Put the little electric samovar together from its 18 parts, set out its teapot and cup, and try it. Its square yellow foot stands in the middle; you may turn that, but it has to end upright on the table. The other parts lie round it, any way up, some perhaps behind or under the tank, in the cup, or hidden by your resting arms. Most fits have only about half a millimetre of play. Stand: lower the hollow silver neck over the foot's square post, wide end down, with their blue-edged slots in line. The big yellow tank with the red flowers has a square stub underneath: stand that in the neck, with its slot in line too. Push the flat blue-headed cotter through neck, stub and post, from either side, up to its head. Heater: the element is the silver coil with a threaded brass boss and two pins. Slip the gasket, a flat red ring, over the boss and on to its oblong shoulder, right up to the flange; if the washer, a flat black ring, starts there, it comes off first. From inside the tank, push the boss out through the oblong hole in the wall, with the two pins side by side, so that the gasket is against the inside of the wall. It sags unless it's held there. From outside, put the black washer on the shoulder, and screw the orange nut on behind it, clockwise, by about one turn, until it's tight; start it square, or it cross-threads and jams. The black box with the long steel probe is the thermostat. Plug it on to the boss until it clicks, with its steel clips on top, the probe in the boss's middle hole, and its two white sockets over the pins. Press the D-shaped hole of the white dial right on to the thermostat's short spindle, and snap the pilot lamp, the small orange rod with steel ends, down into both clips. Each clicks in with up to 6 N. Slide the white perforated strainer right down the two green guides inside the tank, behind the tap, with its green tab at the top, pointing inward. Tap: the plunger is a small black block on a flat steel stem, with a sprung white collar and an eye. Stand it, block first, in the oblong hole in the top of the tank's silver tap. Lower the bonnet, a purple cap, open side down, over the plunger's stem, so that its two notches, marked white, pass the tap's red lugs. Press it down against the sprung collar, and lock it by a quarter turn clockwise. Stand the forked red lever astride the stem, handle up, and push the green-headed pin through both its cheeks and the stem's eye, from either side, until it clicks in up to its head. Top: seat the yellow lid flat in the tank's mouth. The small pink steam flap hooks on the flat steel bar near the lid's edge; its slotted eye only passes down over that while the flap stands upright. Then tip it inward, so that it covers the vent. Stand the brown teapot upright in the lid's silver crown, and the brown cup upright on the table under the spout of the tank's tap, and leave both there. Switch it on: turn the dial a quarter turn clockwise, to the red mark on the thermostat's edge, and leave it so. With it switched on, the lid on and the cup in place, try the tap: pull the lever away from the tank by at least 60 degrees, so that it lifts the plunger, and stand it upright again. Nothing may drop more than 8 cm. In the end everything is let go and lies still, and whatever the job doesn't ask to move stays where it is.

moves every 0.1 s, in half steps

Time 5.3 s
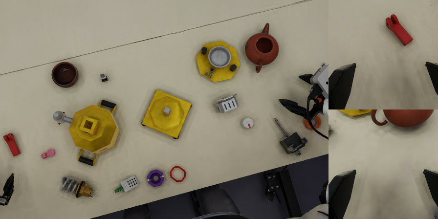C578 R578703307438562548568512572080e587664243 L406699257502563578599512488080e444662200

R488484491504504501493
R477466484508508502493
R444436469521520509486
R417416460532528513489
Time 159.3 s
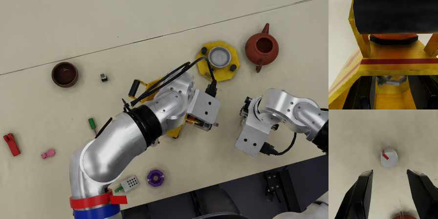C578 R552699286500600501410500544040e587643256 L507687290499600500464500407033e478629258

R500534502
R502532500 L504500499
R502520500 L504500499
R500518498 L504500499
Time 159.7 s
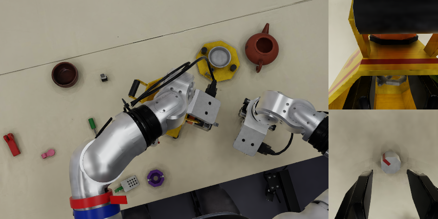C578 R553703287501600501411500545040e586646256 L507687290499600500464500407033e478629258

R498518498
R498520498 L504500499
R498516500 L504500499
R498516498 L504500499
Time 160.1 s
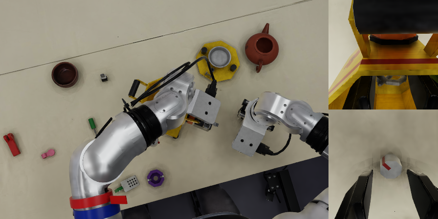C578 R553706287501600501410500545040e586647257 L507687290499600500464500407033e478629258

R498518498 L504500499
R498514498
R498508498e497494503 L504500499
R498504498e499492504
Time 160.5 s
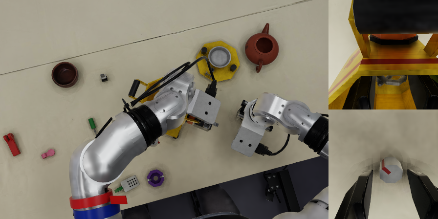C578 R553708287501600501410500544040e585648257 L507687290499600500464500407033e478629258

R499502496498502502460 L502500498
R499504494496502501460
R497500495498502502475 L504500499
R499500496498500502477 L504500499
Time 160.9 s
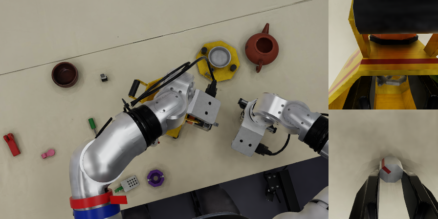C578 R553708287501600501410501545023e585647257 L507687290499600500464500407033e478629258

R498500498498500502477
R498500498500500502477
hold
hold
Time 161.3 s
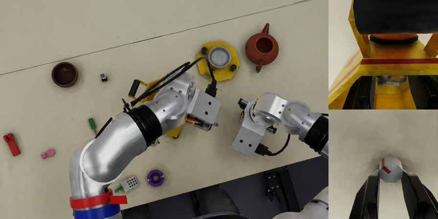C578 R553708287500600500411500545023e585647257 L507687290499600500464500407033e478629258

hold
hold
L504500499
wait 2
L504500499
R500492500
R500484500
R498466500497504503490
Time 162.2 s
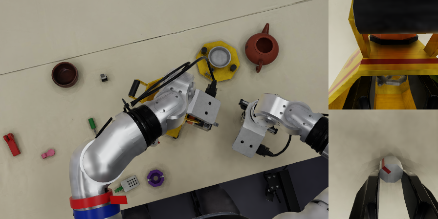C578 R553707286501600500411500545023e586646257 L507687290499600500464500407033e478629258

R494454501494506507490
R488458497483520519490 L504500499
R481466492475532529490
R479474493467544538490
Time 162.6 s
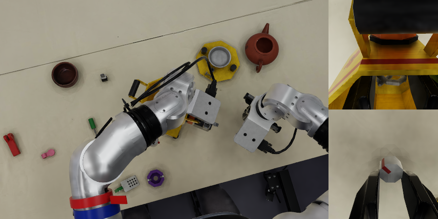C578 R552700285489599490418496557023e587643256 L507687290499600500464500407033e478629258

R477478491462550541490 L504500499
R477480493459552544490
R475478492461554546490 L504500499
R475476494461554546490
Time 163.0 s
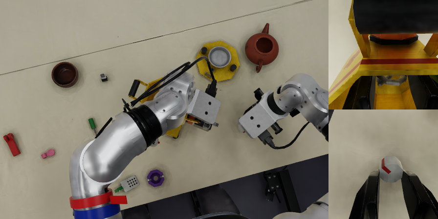C578 R548698283460588475441496581023e588645255 L507687290499600500464500407033e478629258

R472474496461554546490
R475474501463556547490 L504500499
R475474501463554547490
R477472503463556545490 L504500499
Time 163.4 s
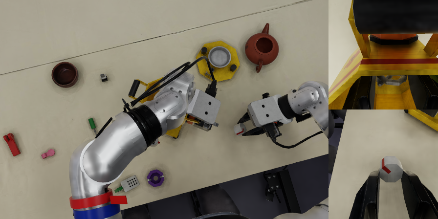C578 R545695280430567473470508595023e590647252 L507687290499600500464500407033e478629258

R476470505463556545490
R477472503463556545490 L504500499
R477470503463554547490 L502500498
R476470505463554547490
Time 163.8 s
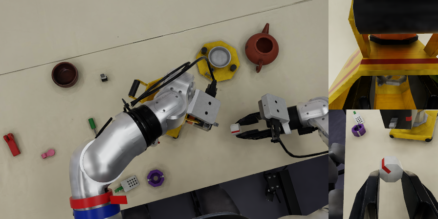C578 R541693279410541488499528596023e592648247 L507687290499600500464500407033e478629258

R478468507465554547490 L504500499
R480468506465554545490 L504500499
R480468506465554545490
R480468506465554545490
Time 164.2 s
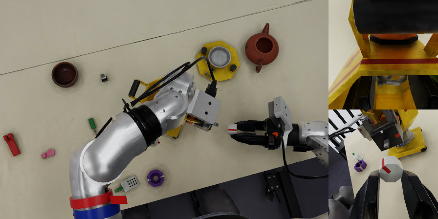C578 R538689279402516513519553583023e594649241 L507687290499600500464500407033e478629258

R482470506465552543490 L504500499
R487476505474540535490
R488480506482530527490
R493488505493516515490
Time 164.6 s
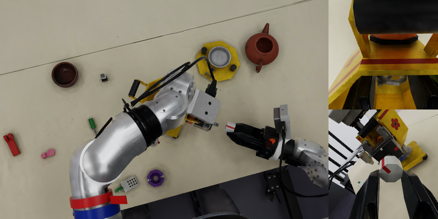C578 R536686279405503532526568569023e595650238 L507687290499600500464500407033e478629258

R497492503496508507490
L504500499
hold
L504500499
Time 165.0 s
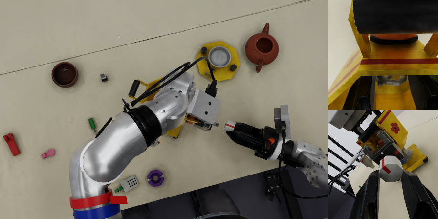C578 R536685279407501535526570567023e595651237 L507687290499600500464500407033e478629258

hold
hold
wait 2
R497506497500498502490
R493510496
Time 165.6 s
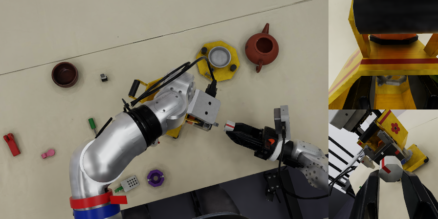C578 R536686280407499536525570566023e595651237 L507687290499600500464500407033e478629258

R491514496502496502490
R489512495 L504500499
R486508497
R486504499
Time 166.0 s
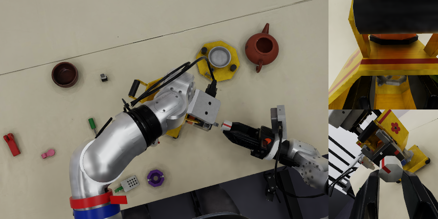C578 R534686280407498536524570567023e594653237 L507687290499600500464500407033e478629258

R490506498
R493504496e500508492
R495504495 L504500499
R497500497
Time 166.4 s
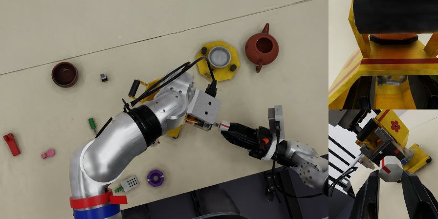C578 R533687280407498535524571567023e594655237 L507687290499600500464500407033e478629258

hold
R497502497
R498502498
hold
